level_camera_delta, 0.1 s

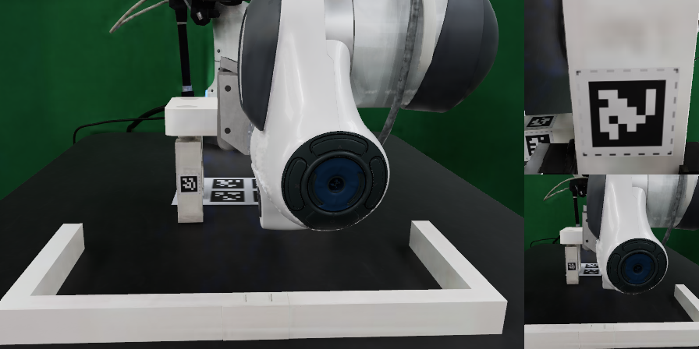R 19 107 583, -10 4 99, 0 -100 4, 31. Camera 232, 0 28 96, 100 -1 0

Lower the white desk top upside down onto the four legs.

R503509492504502500469
